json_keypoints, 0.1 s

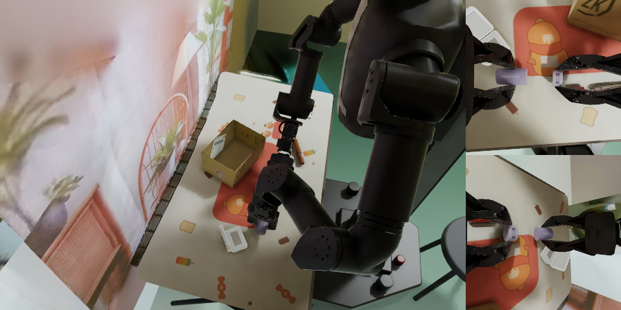R 217 107 25, 7 81 -59, 100 -8 0, 36. L 227 215 37, 0 -13 -99, -100 7 -1, 36. Camera 184 748 1093, 16 -59 -79, -97 -25 0
{"right": {"points": [208.6, 9.6, 95.3, 189.3, 108.8, 24.8, 244.9, 104.2, 25.1]}, "left": {"points": [227.7, 230.8, 156.4, 199.3, 216.8, 37.3, 255.2, 212.9, 37.6]}}

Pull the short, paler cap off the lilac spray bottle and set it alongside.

{"right": {"points": [207.9, 17.1, 91.9, 194.8, 116.9, 22.9, 238.6, 113.2, 23.2]}, "left": {"points": [225.0, 226.0, 148.1, 202.3, 209.7, 29.3, 246.0, 206.2, 29.5]}}
